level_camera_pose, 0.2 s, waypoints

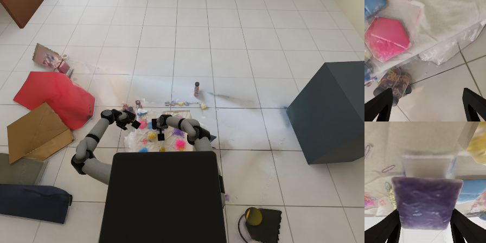R -136 1135 665, -9 90 43, -99 -4 -13, 48. L -331 1088 640, 7 99 13, -50 15 -85, 68. Camera 1420, 1 85 52, 100 -1 0
R466784416491590543401496487048 L417772410507599513450515415068

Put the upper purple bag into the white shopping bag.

R476777417493589544403484517037 L417772410508599513450515415069
